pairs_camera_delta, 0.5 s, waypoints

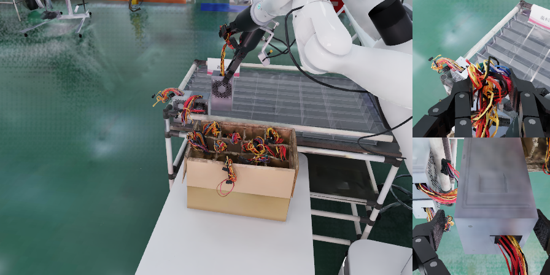R 77 -236 1310, -47 70 54, -16 53 -83, 86. L 70 -380 1202, -39 -4 92, 90 -25 37, 32. Camera 1028, 0 -81 -58

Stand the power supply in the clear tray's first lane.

R: position x=+1 y=+3 z=+0 rotation rx=+0.0 ry=+0.1 rz=-0.1 grip=-63 | L: position x=+0 y=+0 z=+0 rotation rx=-0.2 ry=+0.4 rz=+0.1 grip=-32
